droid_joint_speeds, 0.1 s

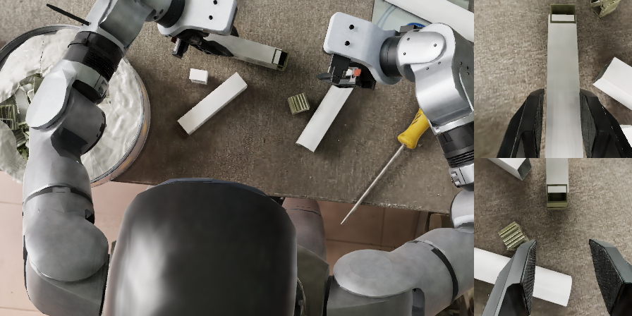R joints -42 -56 32 1 20 29 64, 286 -116 74, 11 62 -78, 98 -18 -1, 41. L joints -61 27 -42 49 -7 -4 -76, 309 18 36, -14 -70 -70, -98 18 2, 25. Camera 89 -9 816, 7 0 -100, 9 -100 0

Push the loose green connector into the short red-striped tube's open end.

[0.02, -0.11, -0.07, -0.02, 0.05, -0.03, 0.08, 0.49, -0.02, -0.09, -0.01, 0.24, 0.03, -0.16, 0.02, 1.00]
